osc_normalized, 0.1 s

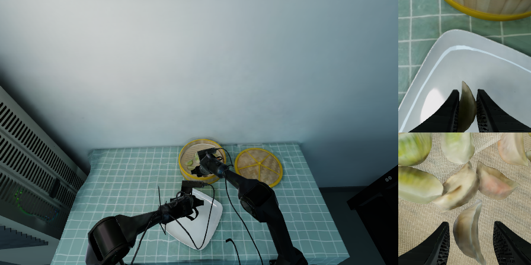R 433 -16 54, 34 8 -94, 21 -98 -1, 39. L 275 64 82, 47 0 -88, -10 -99 -5, 15. Camera -80 -1 950, 66 0 -75, -3 -100 -3

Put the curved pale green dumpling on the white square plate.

[0.000, 0.000, 0.000, 0.000, 0.000, 0.000, 0.18, 0.000, 0.000, 0.000, 0.000, 0.000, 0.000, 0.79]
